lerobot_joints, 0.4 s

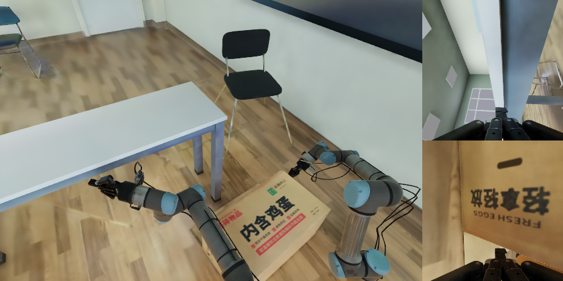R joints 60 -68 91 -87 -48 -43, 610 -337 185, 6 75 -66, -8 67 74, 0. L joints 91 -67 63 -187 -44 -81, 709 691 721, 66 74 13, 9 10 -99, 0. Camera 30 570 1442, 63 -36 -69, -50 -87 0
{"right_j1.pos": 60.4, "right_j2.pos": -68.1, "right_j3.pos": 91.1, "right_j4.pos": -87.4, "right_j5.pos": -47.6, "right_j6.pos": -42.7, "right_grip.pos": 0, "left_j1.pos": 91.0, "left_j2.pos": -67.1, "left_j3.pos": 63.0, "left_j4.pos": -187.1, "left_j5.pos": -43.6, "left_j6.pos": -81.4, "left_grip.pos": 0}

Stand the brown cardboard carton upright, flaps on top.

{"right_j1.pos": 60.1, "right_j2.pos": -66.6, "right_j3.pos": 94.9, "right_j4.pos": -91.7, "right_j5.pos": -47.3, "right_j6.pos": -43.5, "right_grip.pos": 0, "left_j1.pos": 91.0, "left_j2.pos": -67.8, "left_j3.pos": 63.9, "left_j4.pos": -187.5, "left_j5.pos": -43.6, "left_j6.pos": -81.3, "left_grip.pos": 0}
